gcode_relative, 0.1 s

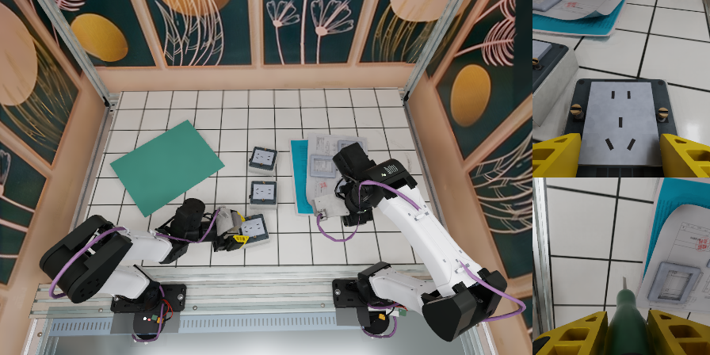R 172 -228 180, 15 5 -99, 97 16 15, 26. L 179 46 48, 20 -87 -45, -97 -23 0, 50. Camera -142 -20 933, 49 -1 -87, -2 -100 0

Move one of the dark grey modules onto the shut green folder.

T1 G91 G1 X0.0 Y-4.3 Z-1.5 A-0.5 B-0.1 C-0.6 S0.0
T2 G91 G1 X0.0 Y0.0 Z0.0 A0.0 B0.0 C0.0 S44.6
